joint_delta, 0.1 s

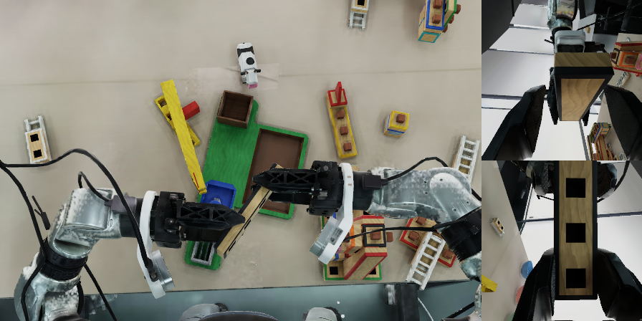R joints -95 -82 87 -1 8 -59 -10, 249 -23 300, 8 100 2, 7 -2 100, 31. L joints -50 51 -10 -16 -24 -37 -59, 193 11 303, -12 -99 -3, -9 4 -99, 51. Camera 78 5 928, 31 -1 -95, -2 -100 0

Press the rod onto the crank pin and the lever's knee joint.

R500500500500500500500469 L490486485488526518517501
